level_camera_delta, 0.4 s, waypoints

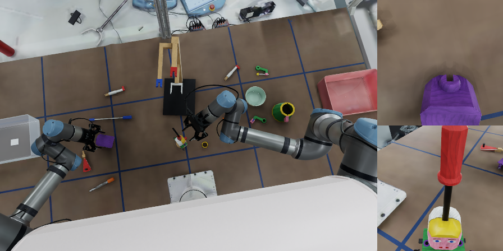R -13 1184 168, -58 70 -42, -59 0 80, 60. L -496 1283 151, 39 92 -7, 17 1 99, 81. Camera 1347, -1 98 18, 100 1 0

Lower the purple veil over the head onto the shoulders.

R500500500500500500501 L509523499500500500499
